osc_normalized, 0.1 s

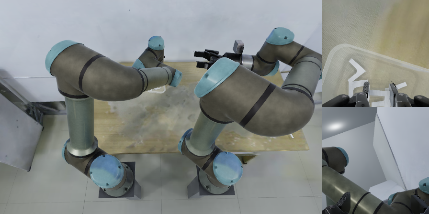R 385 -121 403, 8 99 10, 93 -4 -37, 87. L 556 43 35, 6 4 -100, 97 25 7, 32. Camera -153 26 994, 48 -1 -88, -2 -100 0

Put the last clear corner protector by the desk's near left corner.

[0.000, 0.000, 0.000, 0.000, 0.000, 0.000, -1.00, 0.000, -0.002, 0.037, 0.000, 0.000, 0.000, 0.99]
